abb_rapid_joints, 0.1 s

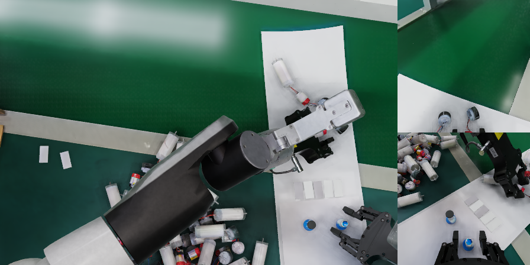R joints -56 33 21 -122 15 7 39, 252 -231 35, 57 59 -57, 72 -69 0, 34. L joints -53 0 79 -66 -41 38 -14, 415 -224 25, 19 -68 -70, -96 -27 0, 35. Camera 271 16 955, 19 -3 -98, -18 -98 0
T_ROB_R: MoveAbsJ [-56.4,33.0,21.4,-122.4,15.2,7.3,38.6], vmax, fine, tool0;
T_ROB_R: g_MoveTo 33.7;
T_ROB_L: MoveAbsJ [-52.8,-0.1,79.4,-66.0,-41.1,37.6,-13.7], vmax, fine, tool0;
T_ROB_L: g_MoveTo 35.4;

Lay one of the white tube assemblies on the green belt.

T_ROB_R: MoveAbsJ [-56.5,32.9,21.5,-122.4,15.2,7.2,38.6], vmax, fine, tool0;
T_ROB_R: g_MoveTo 34.4;
T_ROB_L: g_MoveTo 36.4;
